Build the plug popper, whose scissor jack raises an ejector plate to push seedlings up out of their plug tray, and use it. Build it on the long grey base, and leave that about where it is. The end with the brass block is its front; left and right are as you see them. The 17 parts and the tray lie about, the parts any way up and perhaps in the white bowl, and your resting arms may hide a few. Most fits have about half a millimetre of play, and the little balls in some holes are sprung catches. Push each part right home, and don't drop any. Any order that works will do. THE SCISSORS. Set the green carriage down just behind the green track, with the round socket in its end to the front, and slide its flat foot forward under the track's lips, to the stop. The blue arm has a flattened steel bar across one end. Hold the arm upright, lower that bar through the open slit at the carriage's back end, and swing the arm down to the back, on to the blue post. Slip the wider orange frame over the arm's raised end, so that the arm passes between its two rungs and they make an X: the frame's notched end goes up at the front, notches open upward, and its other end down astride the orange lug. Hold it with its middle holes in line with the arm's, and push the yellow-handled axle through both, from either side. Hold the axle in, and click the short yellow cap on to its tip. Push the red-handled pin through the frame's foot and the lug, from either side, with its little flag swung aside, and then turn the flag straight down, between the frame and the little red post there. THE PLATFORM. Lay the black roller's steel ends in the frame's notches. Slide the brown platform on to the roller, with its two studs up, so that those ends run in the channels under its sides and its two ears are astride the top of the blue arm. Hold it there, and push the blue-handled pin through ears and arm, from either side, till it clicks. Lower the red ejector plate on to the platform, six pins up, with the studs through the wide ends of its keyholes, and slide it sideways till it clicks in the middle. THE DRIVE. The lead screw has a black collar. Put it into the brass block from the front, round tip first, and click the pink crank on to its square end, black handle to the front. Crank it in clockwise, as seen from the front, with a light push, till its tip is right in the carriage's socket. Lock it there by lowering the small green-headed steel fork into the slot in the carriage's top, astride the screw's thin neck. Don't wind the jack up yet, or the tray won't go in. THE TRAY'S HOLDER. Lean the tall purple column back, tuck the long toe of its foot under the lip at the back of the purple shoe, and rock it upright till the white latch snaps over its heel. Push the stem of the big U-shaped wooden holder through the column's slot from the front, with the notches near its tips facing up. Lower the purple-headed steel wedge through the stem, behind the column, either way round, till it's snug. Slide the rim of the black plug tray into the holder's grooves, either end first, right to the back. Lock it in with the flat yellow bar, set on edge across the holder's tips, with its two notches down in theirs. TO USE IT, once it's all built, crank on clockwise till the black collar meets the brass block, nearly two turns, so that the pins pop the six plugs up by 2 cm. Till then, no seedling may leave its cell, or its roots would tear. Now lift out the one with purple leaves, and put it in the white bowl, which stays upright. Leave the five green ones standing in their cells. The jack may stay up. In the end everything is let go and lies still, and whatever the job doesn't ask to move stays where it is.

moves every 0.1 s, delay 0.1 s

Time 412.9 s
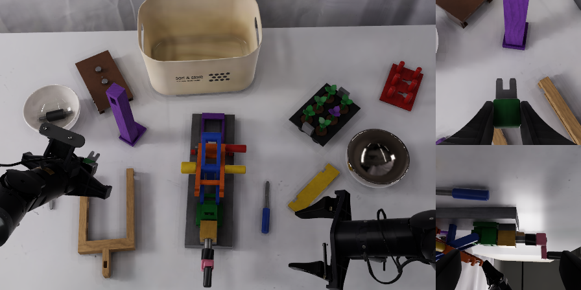C563 R533719315423562515484504401084 L439719350523578558592502460021

L528495484501521509490
L529497484501523510490
L527498485502523511490
L526497487502523511490
L525497488503523511490
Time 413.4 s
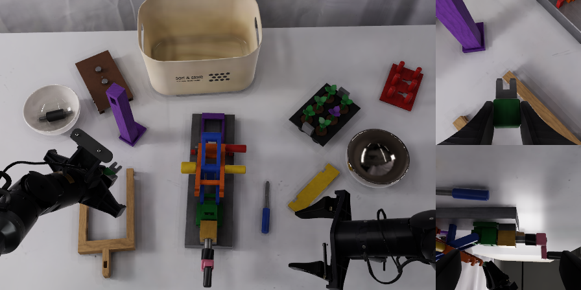C563 R533719315423562515484504401084 L449719345529581551577512437021

L524497488503524512490
L522498487503524512490
L521499486503524512490
L520500486503523512490
L519500486503523512490
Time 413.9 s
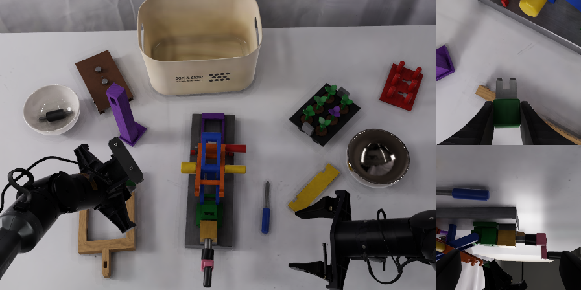C563 R533719315423562515484504401084 L459718341531584544551524417021

L518500486503523513490
L516500486503523513490
L515501487503523513490
L514501487503522513490
L513501488504522514490
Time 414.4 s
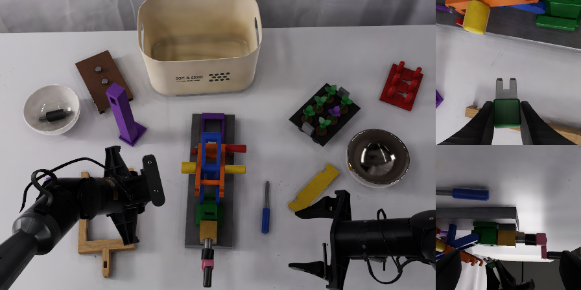C563 R533719315423562515484504401084 L466718336529588538519534408021

L512502488504522514490
L511503488504522514490
L510503489504522514490
L510503490504522515490
L509502491504521515490
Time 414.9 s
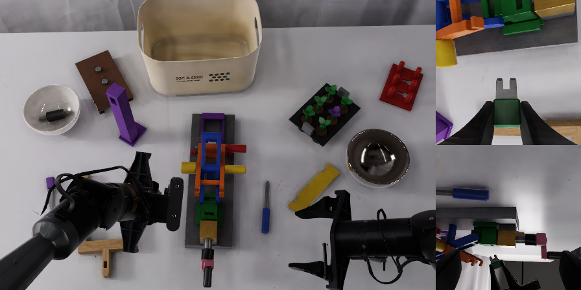C563 R533719315423562515484504401084 L471718332524591535484539409021

L509502491505521515490
L508501492505521515490
L508501493505521515490
L508500494506521515490
L508499495506520515490
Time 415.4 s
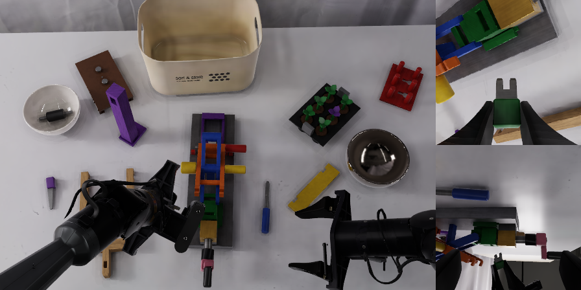C563 R533719315423562515484504401084 L476718330516592536453539421021

L508499495507520516490
L508498497507520516490
L508497497507520516490
L508496498508520516490
L509495498508520516490
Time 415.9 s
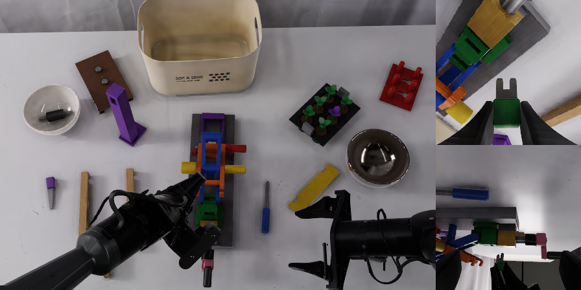C563 R533719315423562515484504401084 L481717329508591541427533441021

L510494499509520516490
L510494500509519515490
L511493500510519515490
L512492501511519516490
L514491501511519516490
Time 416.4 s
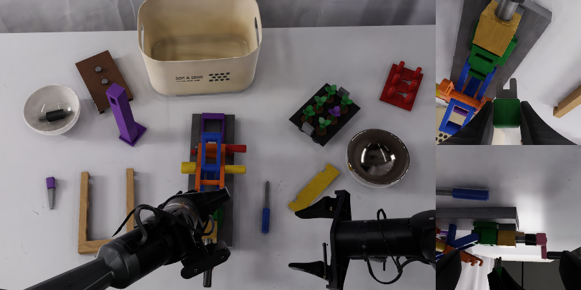C563 R533719315423562515484504401084 L487713329504586551409524467021

L514490501511518516490
L515491500511518516490
L514492500511516515490
L510495500509512512490
L505501501506508509490
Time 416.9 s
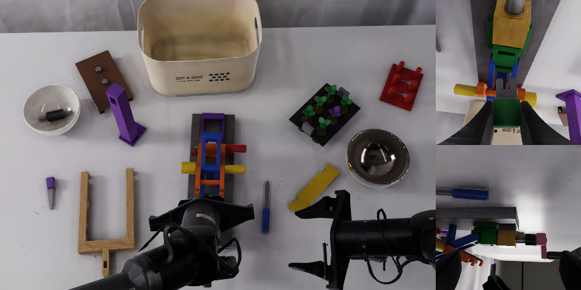C563 R533719315423562515484504401084 L495710329503579562401509493021

L502506501504505507490
L501509501503504505490
L501509500502503505490
L501510499502503504490
L500512499501503504490
